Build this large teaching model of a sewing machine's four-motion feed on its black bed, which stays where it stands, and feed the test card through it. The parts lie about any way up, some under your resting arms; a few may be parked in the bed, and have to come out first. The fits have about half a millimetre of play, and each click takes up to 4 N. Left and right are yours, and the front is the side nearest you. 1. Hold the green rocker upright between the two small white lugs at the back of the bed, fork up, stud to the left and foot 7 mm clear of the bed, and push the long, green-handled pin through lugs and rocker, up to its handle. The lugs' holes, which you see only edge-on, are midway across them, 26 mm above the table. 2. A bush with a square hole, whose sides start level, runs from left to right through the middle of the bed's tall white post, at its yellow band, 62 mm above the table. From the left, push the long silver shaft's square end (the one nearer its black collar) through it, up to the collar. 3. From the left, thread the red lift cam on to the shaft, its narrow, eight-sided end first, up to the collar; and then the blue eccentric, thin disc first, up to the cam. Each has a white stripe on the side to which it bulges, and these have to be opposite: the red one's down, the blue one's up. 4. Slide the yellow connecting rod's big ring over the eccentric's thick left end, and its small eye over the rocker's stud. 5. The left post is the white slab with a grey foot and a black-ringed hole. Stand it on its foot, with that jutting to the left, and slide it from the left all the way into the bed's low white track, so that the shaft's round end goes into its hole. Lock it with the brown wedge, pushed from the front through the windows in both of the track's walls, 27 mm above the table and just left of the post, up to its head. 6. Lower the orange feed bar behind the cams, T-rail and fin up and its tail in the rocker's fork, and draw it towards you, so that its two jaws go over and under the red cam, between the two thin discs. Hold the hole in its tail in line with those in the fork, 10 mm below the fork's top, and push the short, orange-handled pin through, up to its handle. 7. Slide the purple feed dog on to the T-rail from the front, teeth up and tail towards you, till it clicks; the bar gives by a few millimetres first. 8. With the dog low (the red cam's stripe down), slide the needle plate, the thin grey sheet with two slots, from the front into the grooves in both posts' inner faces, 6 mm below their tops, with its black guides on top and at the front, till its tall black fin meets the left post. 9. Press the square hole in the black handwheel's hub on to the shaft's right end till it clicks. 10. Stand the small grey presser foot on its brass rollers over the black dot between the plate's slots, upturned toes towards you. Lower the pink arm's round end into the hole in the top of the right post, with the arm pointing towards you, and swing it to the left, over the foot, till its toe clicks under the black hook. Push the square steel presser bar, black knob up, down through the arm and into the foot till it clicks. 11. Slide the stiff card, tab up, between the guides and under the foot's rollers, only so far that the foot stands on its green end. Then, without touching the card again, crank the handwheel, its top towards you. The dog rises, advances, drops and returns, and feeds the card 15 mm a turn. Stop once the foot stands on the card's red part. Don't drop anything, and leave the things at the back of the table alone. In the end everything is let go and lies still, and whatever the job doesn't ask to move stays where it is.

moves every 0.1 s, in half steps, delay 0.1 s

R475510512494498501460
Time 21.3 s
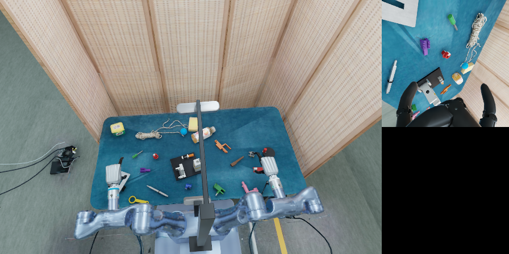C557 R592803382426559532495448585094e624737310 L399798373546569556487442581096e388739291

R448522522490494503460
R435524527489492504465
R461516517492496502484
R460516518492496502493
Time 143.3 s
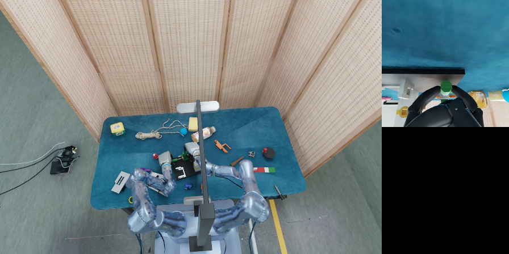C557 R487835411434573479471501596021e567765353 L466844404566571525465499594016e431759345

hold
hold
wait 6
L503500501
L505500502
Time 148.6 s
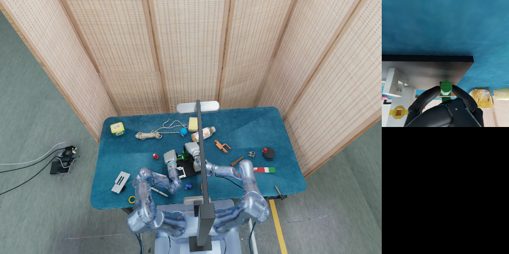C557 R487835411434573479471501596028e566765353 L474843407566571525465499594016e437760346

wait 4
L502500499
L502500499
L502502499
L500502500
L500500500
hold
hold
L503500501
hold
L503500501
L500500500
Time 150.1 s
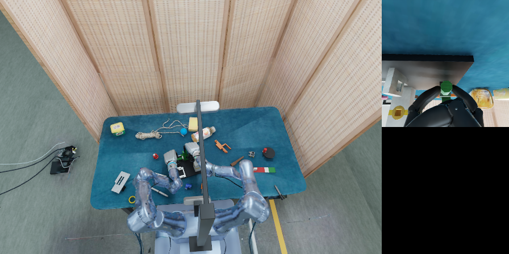C557 R487835411434573479471501596028e566765353 L474843407566571525465499594016e438760346

hold
L499498498
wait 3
L503500501
L506500503
L506500503
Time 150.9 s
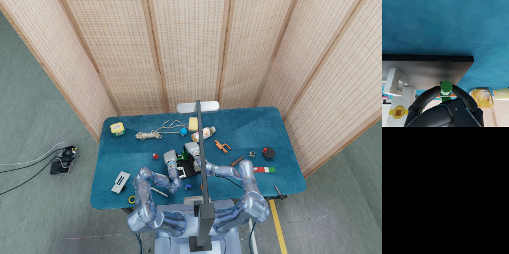C557 R487835411434573479471501596029e566765353 L474843407566571525465499594016e437760347

L504498503
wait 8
L503498501
L500498500
hold
hold
hold
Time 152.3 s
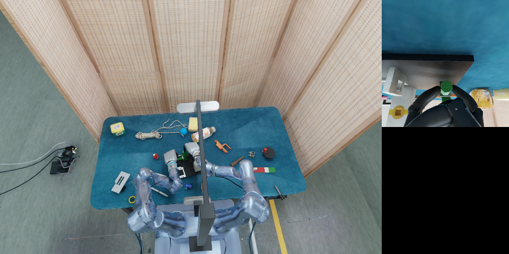C557 R487835411434573479471501596029e566765353 L474843407566571525465499594016e438760347

hold
L500500500500500500524
L500500500500500500524
L500500500500500500515
L498500501500498500505
hold
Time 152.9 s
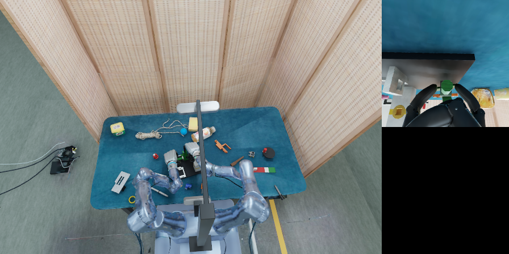C557 R487835411434573479471501596029e566765353 L475843407566571525465499594028e438760347

hold
L497502499
L497502499
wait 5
R519480505 L480480493500500500496
R536460512 L463460486
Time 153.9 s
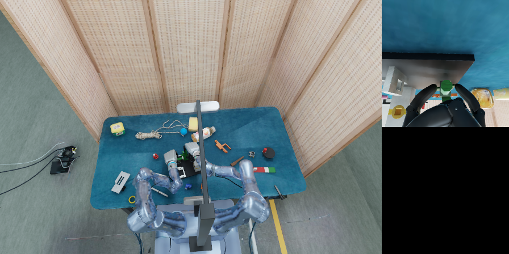C557 R487834411434572479470501595029e568764353 L475843407566570525465500594028e436759347

R556450515 L447460479501506502500
R557450507503504501500 L447470470501512502500
R552454503505504502500 L452480467500512500500
R555458497507504501500 L457490464502518499500
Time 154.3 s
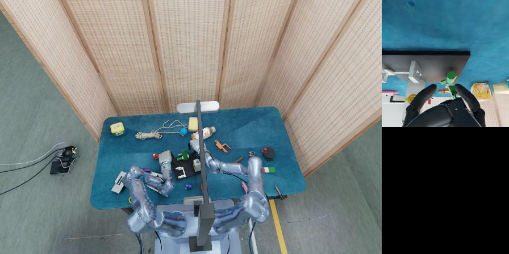C557 R496825412434572480471499596029e578759354 L466836402568570522470500595028e426753346

R559458490508504502500 L461500458500524500500
R563458486510506501500 L457508451498526501500
R542476493506504499500 L475504471500516500500
R544482492507504501500 L474506469498516501500
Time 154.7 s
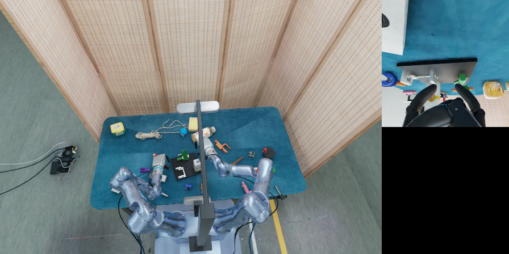C557 R507816409432572486473493596029e590756350 L458836393571570512484500599028e414748341

R558478484508504502500 L473504460499522498500
R573478483510506501500 L454508450498524501500
R545486491507504501500 L473506467498516501500
R544488489507504501500 L472506470498516501500
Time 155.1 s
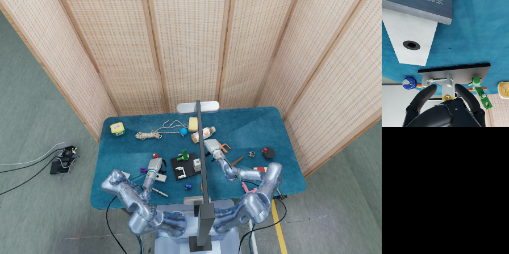C557 R517812406431572491476488596029e599756344 L453836386573568502497500600028e408745338

R557482482510504501500 L470504459499522498500
R574482482510506501500 L454510450499524503500
R546488488505502502500 L471506468501516502500
R544490489507502501500 L474506469501516502500
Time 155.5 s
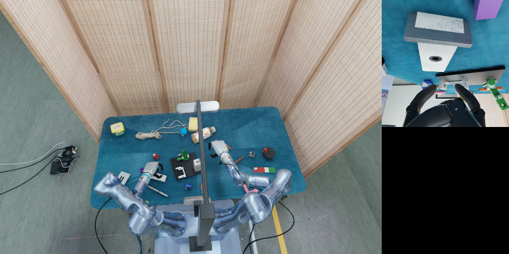C557 R527809403430571497479482596029e607755335 L448837379573568492510500599028e403742333

R555484483510502501500 L468506458499522498500
R574484482510506501500 L456510449498526501500
R546490488506504499500 L470506466500516504500
R543492487506502499500 L474504469499516503500
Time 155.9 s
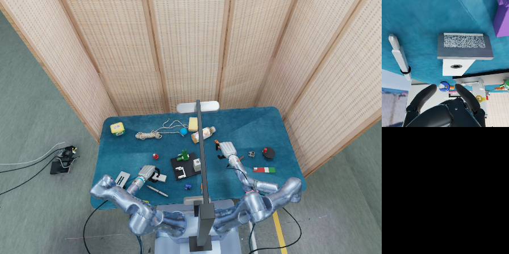C557 R539806400429570504482476595029e616753322 L441838371572567482524500597028e400741329

R555486483508502502500 L469504460499522498500
R577486482512506500500 L454508450501526502500
R546490488509502500500 L473506467501516502500
R545492486506502499500 L491514468498512501500
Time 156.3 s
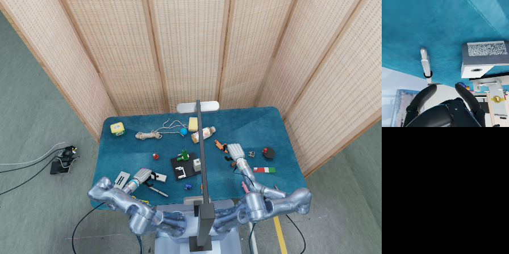C557 R549803397428568509484471594029e620751311 L436839365570566473536500593028e398741327

R558486484510504501500 L499522462499514498500
R576488481511506499500 L496528452500518500500
R548494487507502496500 L499518469500512500500
R547494485507502496500 L502506487
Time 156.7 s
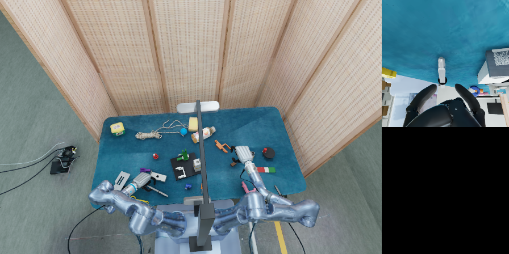C557 R560801394427567515487465593029e622748297 L435843358567566466546499589028e398745325

R556490478510502501500
R575494474512504498500 L500502496
R546496484509502495500
R546498484507502496500
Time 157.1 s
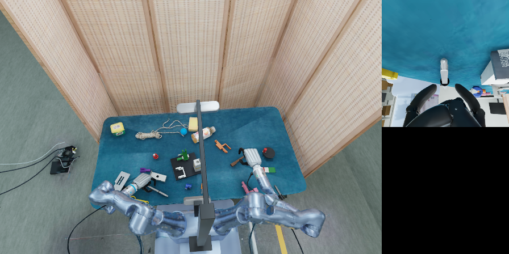C557 R570799390426564520490459591029e622745289 L435843358567566466546499589028e398746325

R556498478510504501500
R569502476511506496500
R540500482508502498500
R534506488506500499500
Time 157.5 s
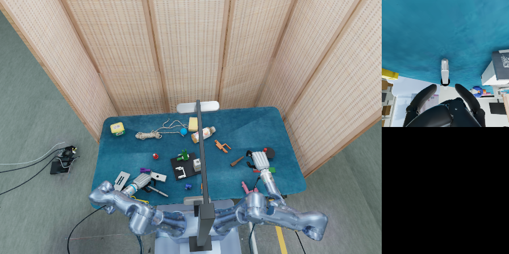C557 R580799386426562527493454588029e622742286 L435843357567566466546499589028e398746325

R533510489504502500500
R533512489
R525508491504502500500
R521510493
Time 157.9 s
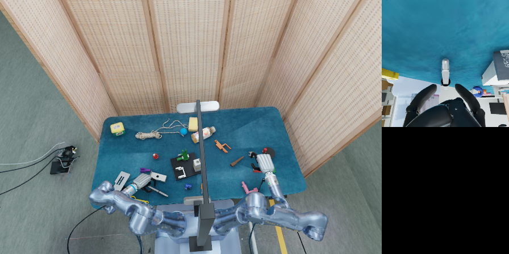C557 R586800384426561529494451587029e622741285 L435843357567566465546500589028e398746325

R513506495
R513506495503500501500
R513504495
R510506494
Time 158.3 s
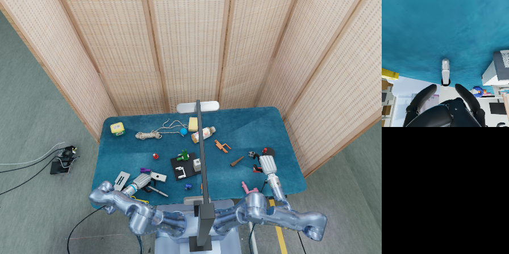C557 R590802383426560531495449586029e622742286 L435843357567566465546500589028e398746325

R511504496503500501500
R508504498
hold
hold
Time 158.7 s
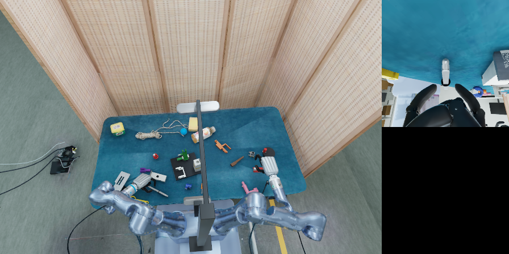C557 R592802382426559532495448585029e622743286 L435843357567566465546500589028e398746325

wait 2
L503504498
L507508496
L510510497
L510510497
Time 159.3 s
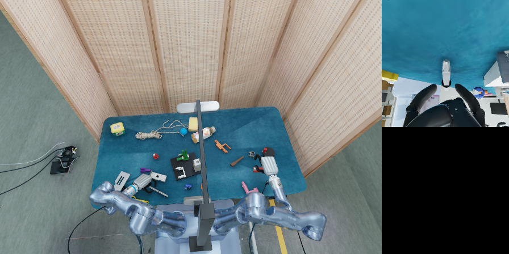C557 R592803382426559532495448585029e622743286 L436844356567566465547500588028e399747325

L506506499
L508508498
L508510498
L510510497
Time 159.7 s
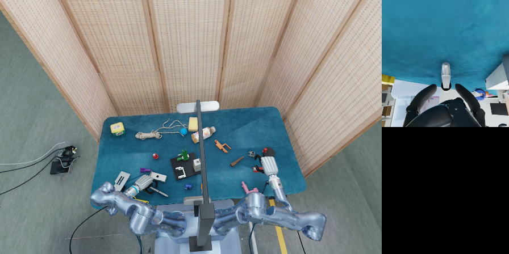C557 R592803382426559532495448585029e621743286 L438846356567566465547499588028e399749324

L508510498
L510510497
L510510497
L506506499
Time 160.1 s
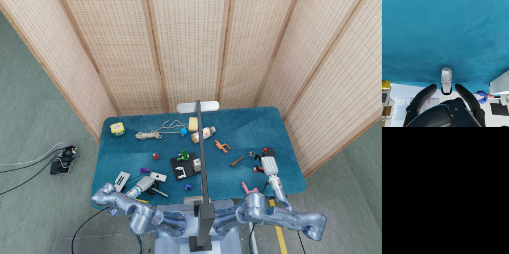C557 R592803382426559532495448585029e621743286 L440848354567566465547500588028e399750324

L503504501
hold
hold
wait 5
L499500503500498500472
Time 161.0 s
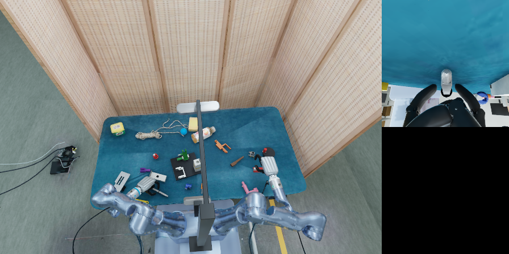C557 R592803382426559532495448585029e621743286 L440848354567566465547499588028e400751324

L499500503500498500472
hold
hold
hold
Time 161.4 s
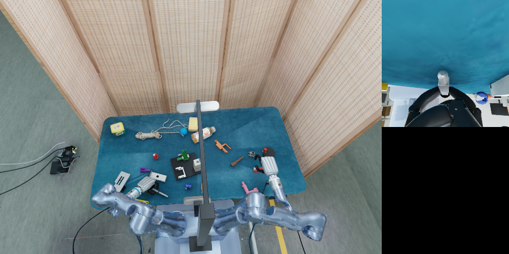C557 R592803382426559532495448585029e621743286 L440848354567566466546499589009e399750324

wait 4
L498478501
L498456501
L505434509500496500496
L513422511500492500496
L533450527498480501496
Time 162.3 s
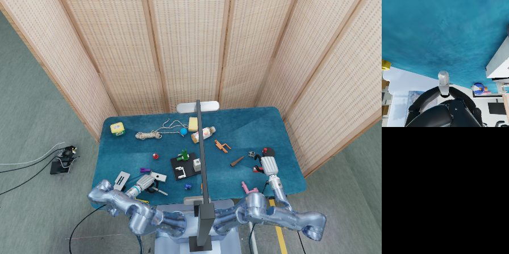C557 R592803382426559532495448585029e621743286 L442836355568566467543500590009e398742326

L548484542499468503496
L541498528499476498496
L544500526498476497496
L548502537499468503496
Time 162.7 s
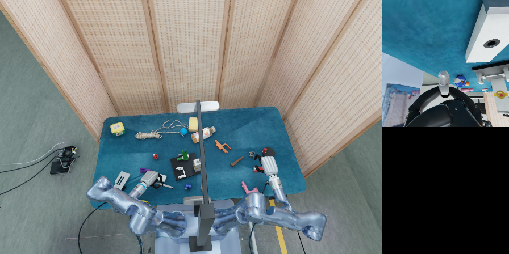C557 R592803382426559532495448585029e621743286 L449835362570569481526500597009e398740327

L547496527498476497496
L545496528500476496496
L547500540501470502496
L547496527501478497496
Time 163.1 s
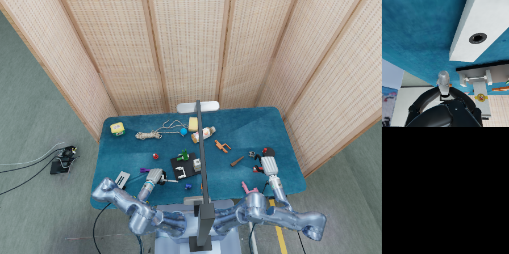C557 R592803382426559532495448585029e621743286 L456835368572569493510500600009e401746329

L545498528499476498496
L549502539499468503496
L548496528500478496496
L538498523501480497496
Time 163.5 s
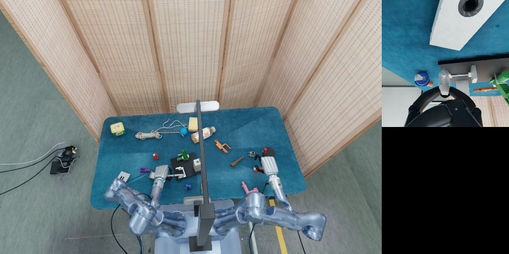C557 R592803382426559532495448585029e621743286 L467835375572569506490501600009e411758332

L532500528501476502496
L544498526501478497495
L527500515500484500495
L521500513500490500495
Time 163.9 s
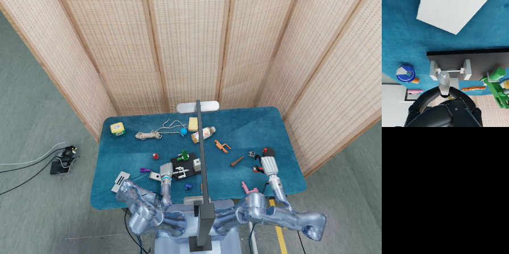C557 R592803382426559532495448585029e622743286 L472835380570570516477500597009e419765333

L520500512500494500495
L519498510500494500495
L518500508
L516500507500496500495
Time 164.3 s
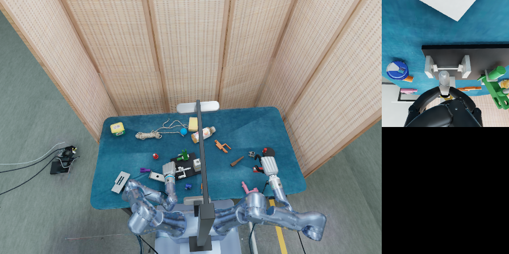C557 R592803382426559532495448585029e622743286 L476835382569570519473501596009e424768334

L514500508
L516498507502496499495
L513498507
L508500502
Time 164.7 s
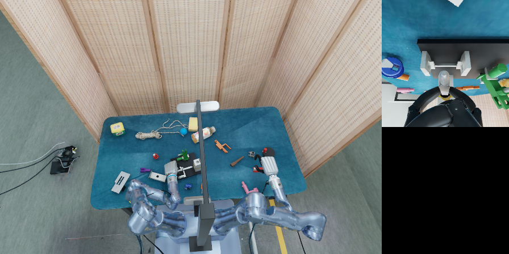C557 R592803382426559532495448585029e622743286 L479835383569570521470500595009e427770335

hold
hold
hold
L508500502499500503495
L512500505
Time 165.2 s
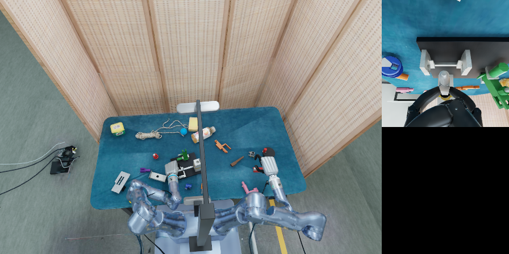C557 R592803382426559532495448585029e622743286 L479835384568570521470500595009e428770335

L512500505499502498495
L504500503
hold
hold
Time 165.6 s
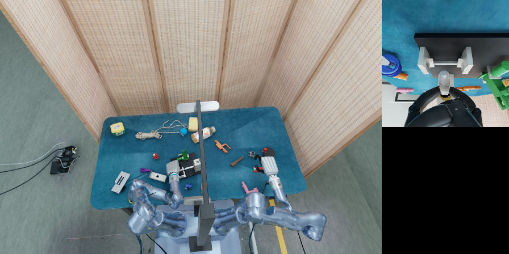C557 R592803382426559532495448585029e622743286 L481835384568570520471501596009e429770336

hold
L503500501
L505500502
L508500502
L510500501
L510502501
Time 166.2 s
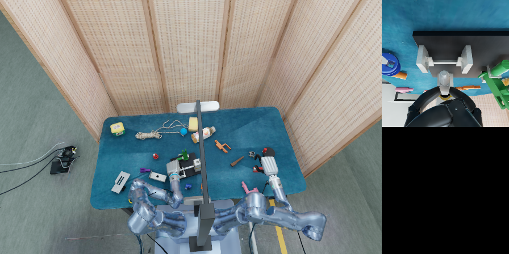C557 R592803382426559532495448585029e622743286 L482835385569570521471501596009e430770336

L510500501e517494514
L510500501e519492517
L511498503
L511498503
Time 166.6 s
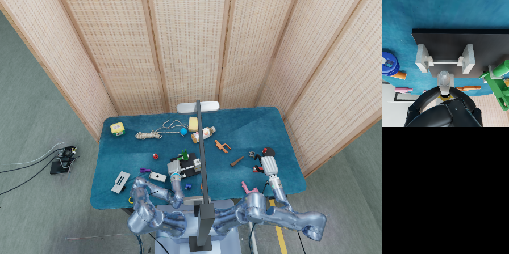C557 R592803382426559532495448585029e622743286 L483835385568570520470501596009e432769338

L511498503
L511498503
L511498503
L507498501e512494509
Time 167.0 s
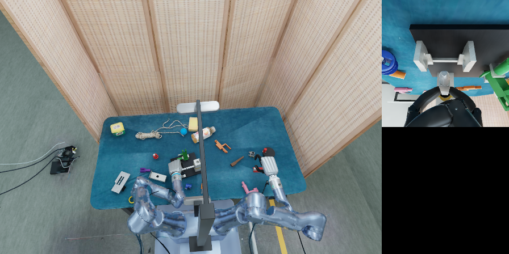C557 R592803382426559532495448585029e622743286 L484835386568570520470501596009e433769338

L504498500e510494510
L503498501
hold
hold
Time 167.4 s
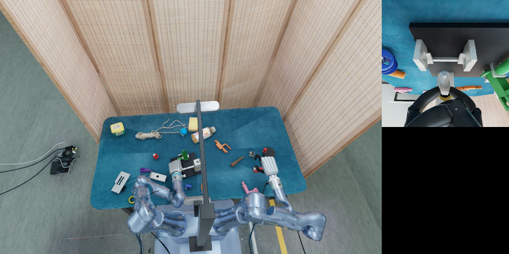C557 R592803382426559532495448585030e622743286 L485835386568570520471501596009e435768340

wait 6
L500500500
hold
hold
hold
L503500501
L505500502
L508500502
L511500503
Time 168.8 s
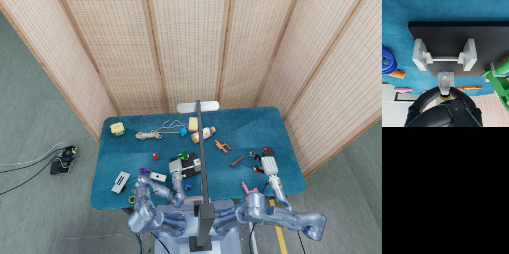C557 R592803382426559532495448585030e622743286 L485835386569570520471501596009e435768340

L511500503
L510500501e518492513
L508500502e519490514
L508500502
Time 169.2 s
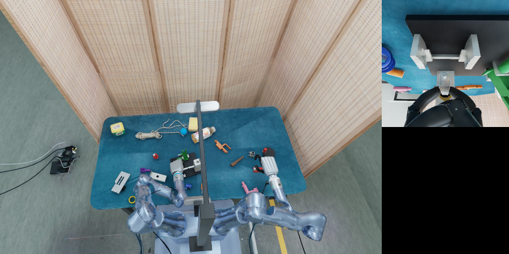C557 R592803382426559532495448585030e622743286 L487835386569570520471501596009e437768341

L508500502
L510500501
L511500503
L511500503
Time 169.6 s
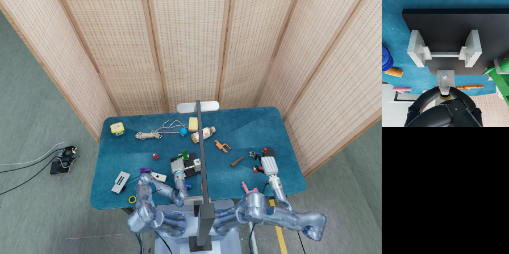C557 R592803382426559532495448585030e622743286 L488835387569570520471501596009e439767342

L508500502e517492511
L508500502e518490513
L508500502
L508500502
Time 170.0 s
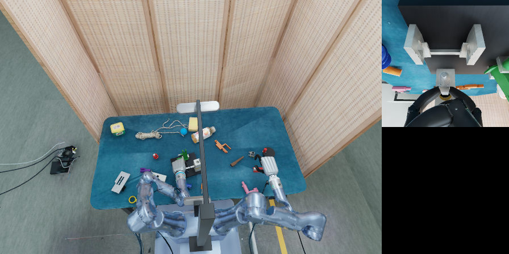C557 R592803382426559532495448585030e622743286 L490835387568570520471501596009e442766343

L508502502
L510502501
L505500502e514492508
Le511492508
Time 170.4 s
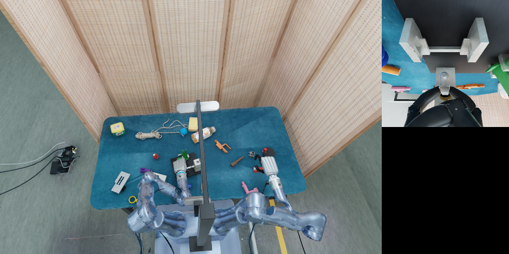C557 R592803382426559532495448585030e622743286 L492835388569570520471501596009e443766344

hold
hold
hold
L503500501
L505502502
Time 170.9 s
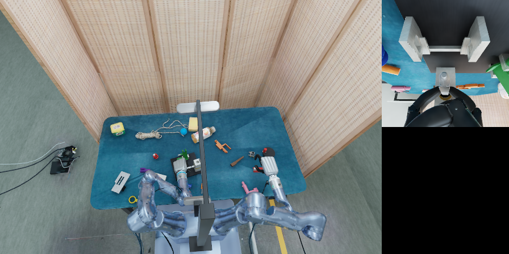C557 R592803382426559532495448585030e622743286 L492835388569570520471501596009e444765345

L508502502
L508502502
L507502501e517490509
L507502501e519488510
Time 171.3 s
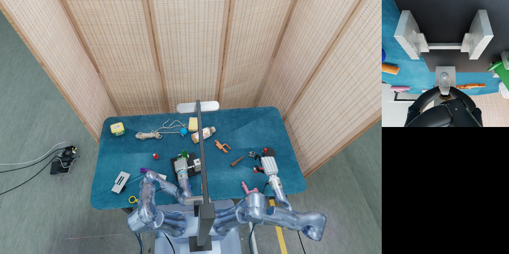C557 R592803382426559532495448585030e622743286 L494835388569570520471501596009e445765345

L505502502
L505502502
L508502502
L500500500
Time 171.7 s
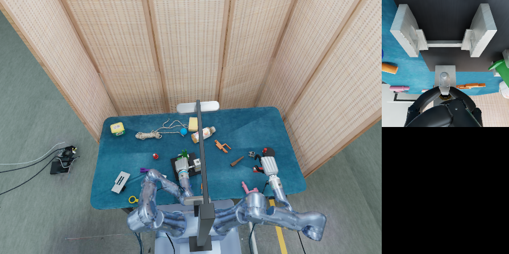C557 R592803382426559532495448585030e622743286 L495835389569570520471501596009e448763346

L500500500
hold
hold
hold
